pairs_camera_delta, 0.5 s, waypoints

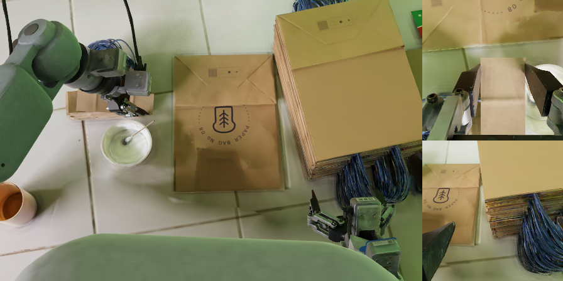R 231 85 991, -6 -59 80, 100 -10 0, 101. L -133 -77 1143, 42 22 88, -5 97 -22, 43. Camera 1196, 0 -27 -96

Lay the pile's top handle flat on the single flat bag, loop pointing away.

L: position x=+153 y=+13 z=-8 rotation rx=-4.2 ry=-0.6 rz=-1.3 grip=-13
